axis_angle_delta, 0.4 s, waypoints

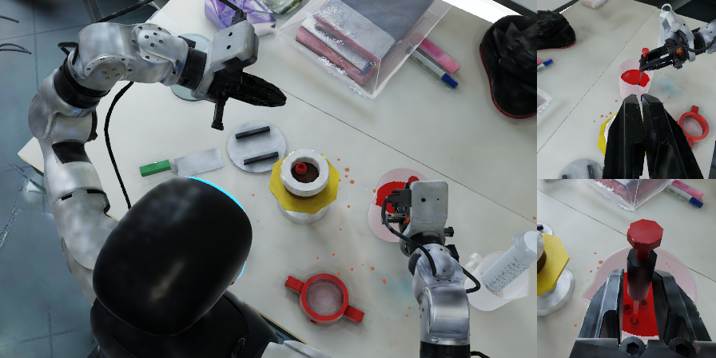R 348 -156 145, 78 47 -42, 52 -85 1, 17. L 295 49 323, 38 -81 -44, -90 -43 0, 0. Camera -79 -151 927, 39 22 -89, 50 -87 0

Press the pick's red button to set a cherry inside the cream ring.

right position: 0.3 1.6 13.1; rotation: -0.01 0.21 0.98 2.9; gripper: 0.0
left rotation: 0.25 -0.97 -0.01 0.1; gripper: 0.0
